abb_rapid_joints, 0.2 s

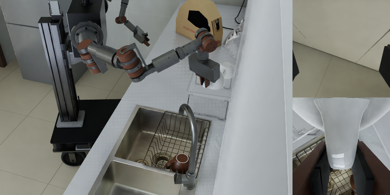R joints 21 28 2 -62 97 100 -25, 676 -560 271, 19 15 -97, 64 -77 1, 18. L joints -66 -5 165 -127 58 67 -139, 446 550 -118, 69 0 -73, 0 -100 0, 72. Torso joints 470. Base. Head -49 40. Camera 359 -1737 1136, 3 78 -63, 100 -3 0
T_ROB_R: MoveAbsJ [21.2,27.8,2.3,-62.2,97.0,100.1,-25.3], vmax, fine, tool0;
T_ROB_R: g_MoveTo 17.8;
T_ROB_L: MoveAbsJ [-66.5,-4.6,165.4,-126.9,58.3,67.2,-139.4], vmax, fine, tool0;
T_ROB_L: g_MoveTo 72.0;
Set_torso [470.0];
Set_base [0.0,0.0,0.0];
Set_head [-48.7,40.1];

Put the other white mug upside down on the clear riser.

T_ROB_R: MoveAbsJ [19.6,30.7,3.1,-58.3,96.9,99.5,-29.4], vmax, fine, tool0;
T_ROB_R: g_MoveTo 0.0;
Set_base [0.0,0.0,-0.1];
Set_head [-48.6,40.0];
